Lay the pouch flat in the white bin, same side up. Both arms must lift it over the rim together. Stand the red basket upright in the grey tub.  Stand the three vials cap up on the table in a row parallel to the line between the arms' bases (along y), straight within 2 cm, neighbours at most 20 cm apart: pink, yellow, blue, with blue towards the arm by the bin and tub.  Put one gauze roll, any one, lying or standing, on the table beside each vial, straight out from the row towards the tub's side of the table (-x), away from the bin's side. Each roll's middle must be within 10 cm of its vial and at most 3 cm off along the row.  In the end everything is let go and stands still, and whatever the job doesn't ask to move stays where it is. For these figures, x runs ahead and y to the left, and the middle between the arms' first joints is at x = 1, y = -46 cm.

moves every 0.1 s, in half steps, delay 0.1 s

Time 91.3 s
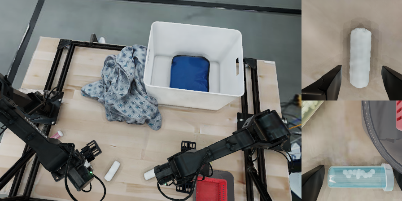C569 R540715260520598496481500402075 L435708266501600501417501444044

hold
hold
hold
R500498500500500500479
R500496500500500500479
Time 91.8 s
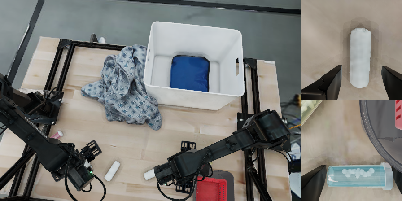C569 R540715260520598496481500402069 L435708266501600501417501444044

R500486500500500500487
R500474500500500500491
R500468500500500500491
R500470500500500500491
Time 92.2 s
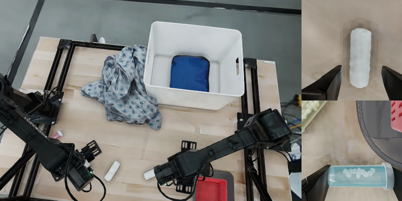C569 R540712260520598496481500402062 L435708266501600501417501444044

R500482500
R502494499
hold
hold
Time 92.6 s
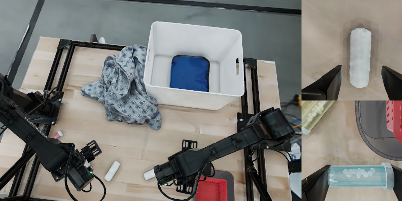C569 R540709260520598496481500402062 L435708266501600501417501444044

hold
R499500513500510500490
R491502544500534500490
R485502582498566501490
R488502604498586501490
R497504608500590500490
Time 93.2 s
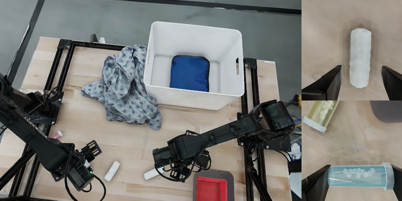C569 R538709271518598490452500412062 L435708266501600501417501444044

R503504592499578498490
R505504562499552498490
R502500525500522500490
hold
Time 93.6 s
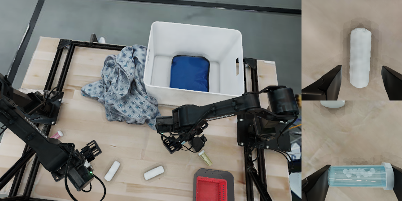C569 R539710287511598483417500444062 L435708266501600501417501444044

hold
hold
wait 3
R500512500
R500522500
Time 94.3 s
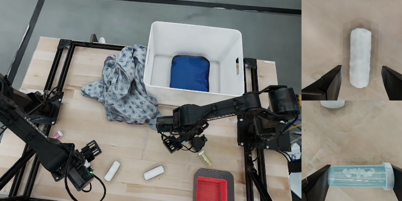C569 R539710287511598483417500444061 L435708266501600501417501444044

R501518502
R502512499
R500514500
R500516500
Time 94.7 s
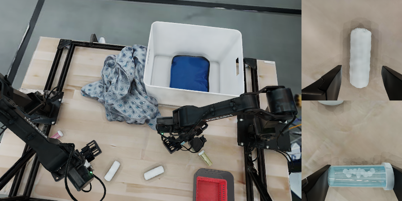C569 R539713287511598483417500444061 L435708266501600501417501444044

R500512500
R502508499
hold
hold
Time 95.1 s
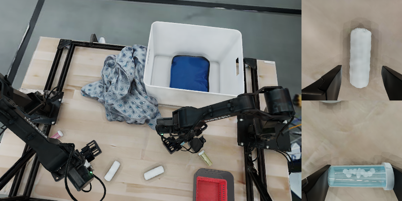C569 R539715287511598483417500444061 L435708266501600501417501444044

hold
hold
R500500500500500500517
R500500500500500500517
R500500500500500500512
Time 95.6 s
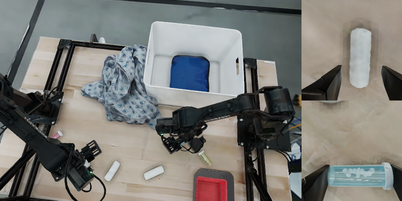C569 R539715287511598483417500444070 L435708266501600501417501444044

hold
hold
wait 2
R498490501
R499480503
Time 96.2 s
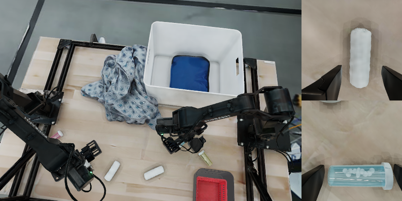C569 R539715287511598483417500444077 L435708266501600501417501444044

R497472502
R499472503
R497472502
R498472504
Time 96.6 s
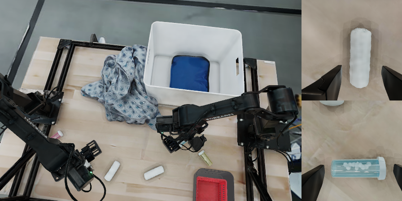C569 R539710287511598483417500444077 L435708266501600501417501444044

R497482502
R498492501
hold
hold
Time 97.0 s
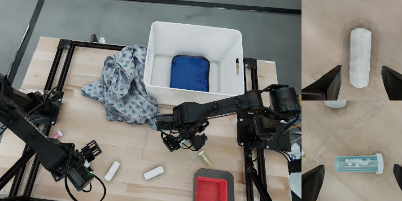C569 R539707288512598483417500444077 L435708266501600501417501444044

hold
R498494497499502503500
R498482489501506509500
R498464479503510515500
R499448469502516521500
R502434463499520527500
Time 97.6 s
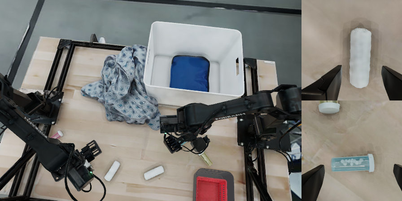C569 R538702285503599484415494448077 L435708266501600501417501444044

R508424458495524532500
R515418454492526534500
R524418453486526536500
R528418455480526535500
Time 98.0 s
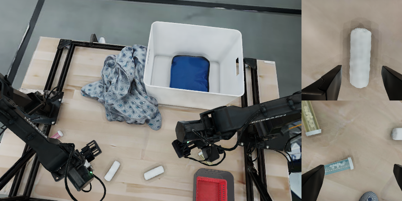C569 R541686276478596482411472464077 L435708266501600501417501444044

R533422459476524533500
R534428465474522529500
R534440472473518525500
R531452477474516519500
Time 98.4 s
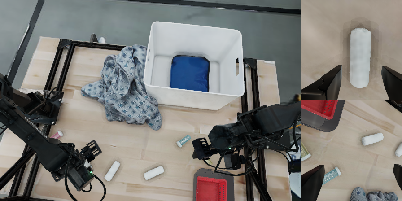C569 R547671268453584473416448484077 L435708266501600501417501444044

R525466483480510513500
R516480492488506508500
R508492497495502503500
hold
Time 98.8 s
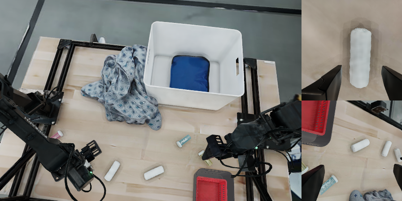C569 R551665265444576467420440496077 L435708266501600501417501444044

hold
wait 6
L494492506
L489488512
L485484517
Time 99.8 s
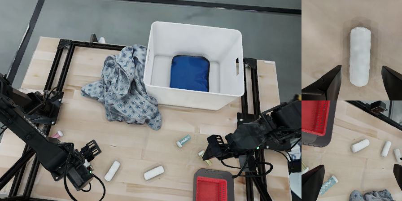C569 R552665265444576467420440496077 L435707266501600501417501444044

L485484517
L487484516
L487484516
L491490511
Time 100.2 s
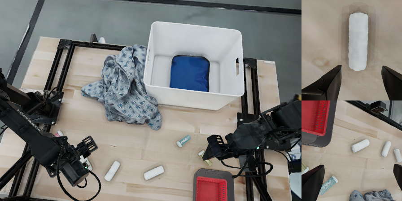C569 R552665265444576467420440496077 L432703269501600501417501444044

L496498505
hold
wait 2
L516500494501496497500
L558502486502482484500
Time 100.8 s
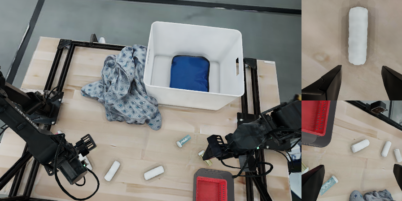C569 R552665265444576467420440496077 L432703270501600501417501444044

L620500475499462467500
L679500472498442451500
L719500479497428442500
L742496495493418432500
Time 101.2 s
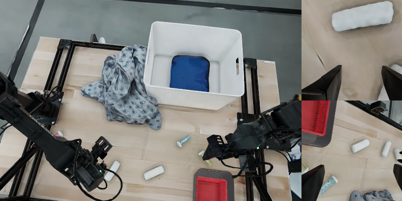C569 R552665265444576467420440496077 L457704265525597505439520423044

L749494519489410426500
L738490543484408422500
L712492563481412424500
L675494575479420430500
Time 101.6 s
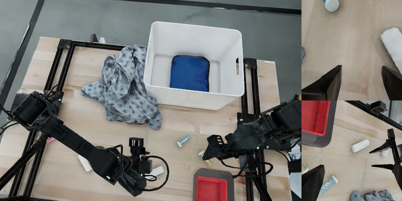C569 R552665265444576467420440496077 L505705269562574527508528404044

L633496577482432437500
L590498567486448450500
L551500540492470469500
L521500517497488488500
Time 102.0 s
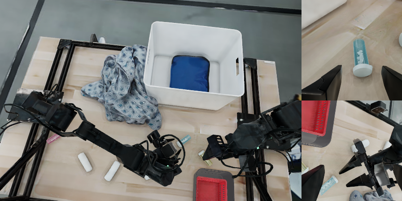C569 R552665265444576467420440496077 L530706282571551549554506416044

L505498504
hold
hold
hold
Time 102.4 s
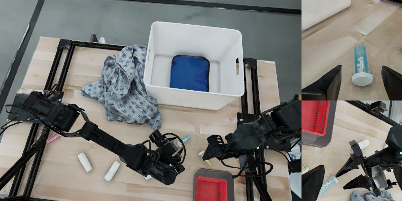C569 R552665265444576467420440496077 L531706283571549551557504418044

hold
L508506504
L516512509500498500500
L520516508
L520514508500496500500
L517516508
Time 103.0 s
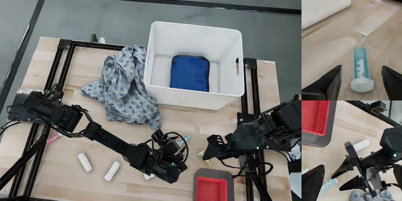C569 R552665265444576467420440497077 L534708285570549552558504418044

L517520508
L511514505
L508510504
L509512506
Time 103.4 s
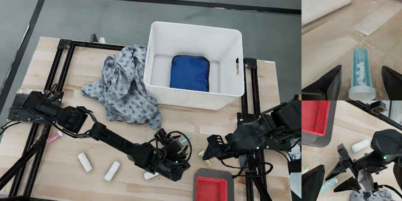C569 R552665265444576467420440497077 L537711286569549553559504419044

L509512503
L508514504
L508512504
L504510502
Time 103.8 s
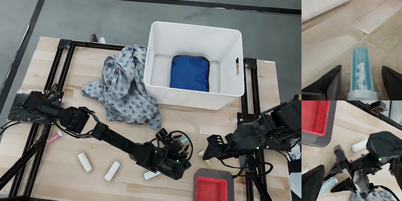C569 R552665265444576467420440497077 L538714287569549553559504419044

L504506502
L503504501
L501502502500498500488
L501500502500498500488
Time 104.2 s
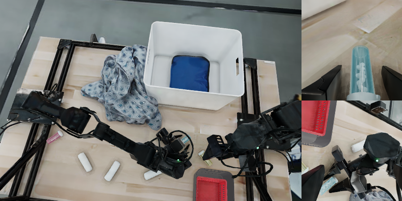C569 R552665265444576467420440497077 L539715288569549553559504419042

L499502498500500500492
hold
hold
hold
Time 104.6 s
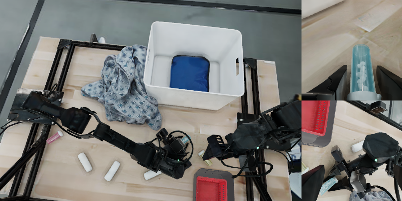C569 R552665265444576467420440497077 L539716288569549553559504419032

hold
L500496500500500500479
L500492500500500500479
L500484500500500500487
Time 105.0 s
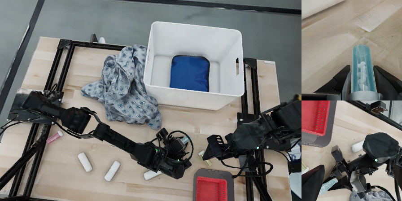C569 R552665265444576467420440497077 L539715288569549553559504419025

L500476500500500500488
L500472500500500500488
L500470500
L500484500
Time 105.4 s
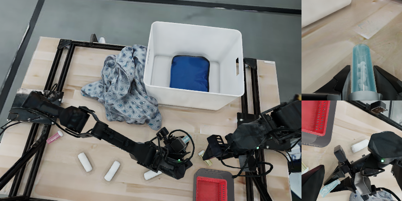C569 R552665265444576467420440497077 L539711288569549553559505419025

L501494502
hold
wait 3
L492500496485496503490
L482502491469490508490
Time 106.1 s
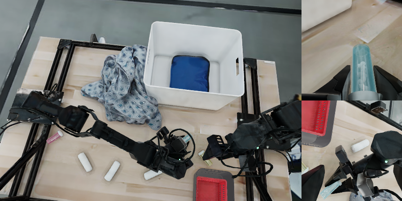C569 R552665265444576467420440497077 L539709288569550553559504420025

L476496489462486508490
L474498493463486510490
L476494492462486508490
L474496491462484508490
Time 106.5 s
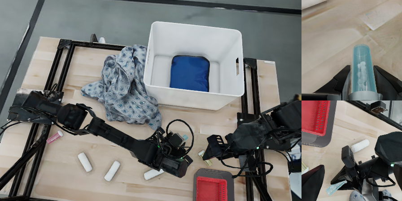C569 R552665265444576467420440497077 L534709286560566546568489427025

L473496489462482508490
L473496489463482510490
L473496489465484512490
L473496489465484512490
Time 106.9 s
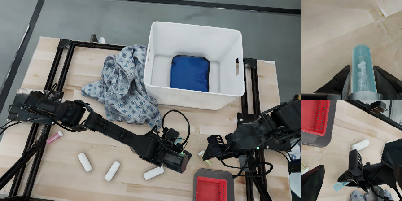C569 R552665265444576467420440497077 L528708284549580535578477441025

L474496486463482510490
L476496485465480512490
L476498485465482512490
L477496484465482512490
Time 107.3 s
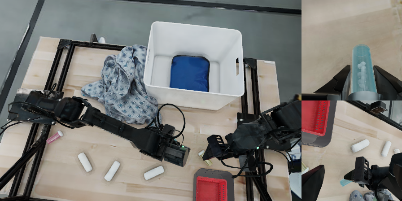C569 R552665265444576467420440497077 L523707281539590520587472459025

L477498484466482513490
L478496481467482515490
L481494482467482515490
L481496482468484514490
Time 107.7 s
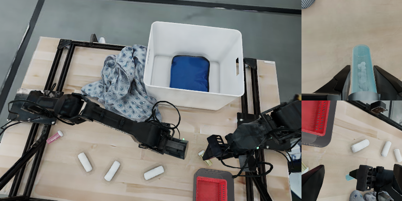C569 R552665265444576467420440497077 L519707278528596503594473478025

L487496487479490509490
L489498491481490508490
L488498489479490509490
L487498487479488512490
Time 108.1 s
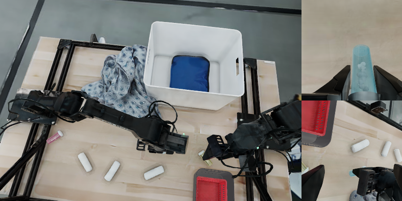C569 R552665265444576467420440497077 L516706276522597490597478491025

L489498488481490511490
L489496491482490509490
L490498492481492508490
L492500491484492508490
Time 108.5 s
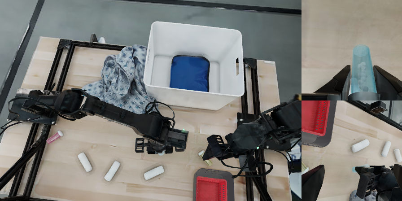C569 R552665265444576467420440497077 L514706274516596479599484501025

L497498495491496504490
L497498495491496504490
L494500494487494506490
L493498493486494507490
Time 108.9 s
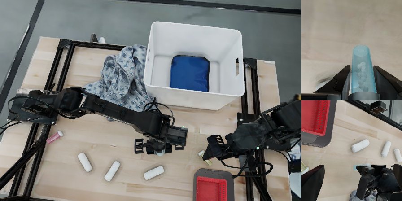C569 R552665265444576467420440497077 L513705272513595471599488506025

L493498493488494508490
L493498493488494508490
L496498498491496504490
L495500496491496504490
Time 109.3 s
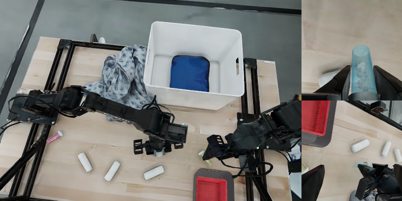C569 R552665265444576467420440497077 L511705271510593464599494512025

L493498493487496506490
L492496491486496507490
L491498494486494507490
L495498496487494506490
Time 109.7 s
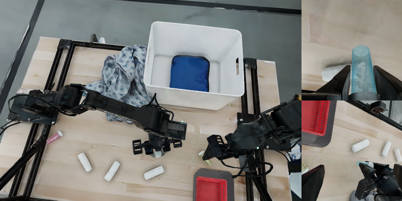C569 R552665265444576467420440497077 L510705270508590457599499515025

L499498498493496504490
hold
hold
hold
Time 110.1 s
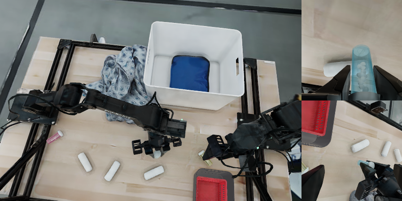C569 R552665265444576467420440497077 L509704270506588453598502518025

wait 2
L500512500
L501520502
L500524500
L499522498
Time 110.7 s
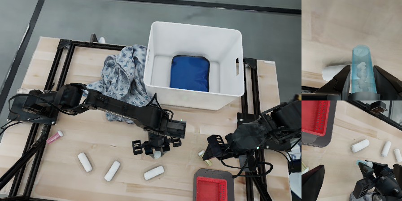C569 R552665265444576467420440497077 L509707270507588453598502518025

L500514500
L500512500
L501506502502500499505
hold
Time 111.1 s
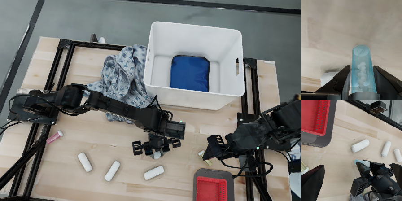C569 R552665265444576467420440497077 L509709270507588453598502518025

hold
hold
hold
L498500501498500501522
L498498501498502501522
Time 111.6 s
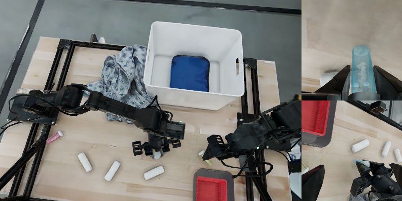C569 R552665265444576467420440497077 L509710270507588453598502518028

L499488506500500500514
L498476508
L497472509
L498468511
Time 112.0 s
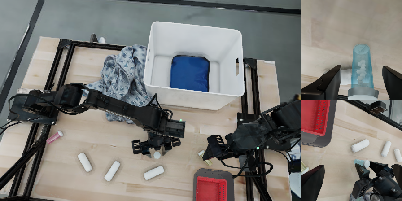C569 R552665265444576467420440497077 L509707271506588453598503518045

L499470513
L499470510
L498472508
L496472508
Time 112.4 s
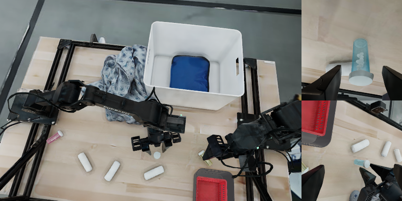C569 R552665265444576467420440497077 L509702273506588453598503518045

L491472508
L488474508
L484478508
L479480509
